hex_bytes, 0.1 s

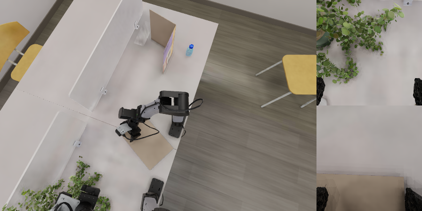R -187 1038 117, -40 71 -57, -68 18 71, 80. L -300 752 -168, -43 89 16, 35 0 94, 94. Camera 1059, 0 96 29, 100 0 0

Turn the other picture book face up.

80E77E82F8427EF7B826D800800800800800800000
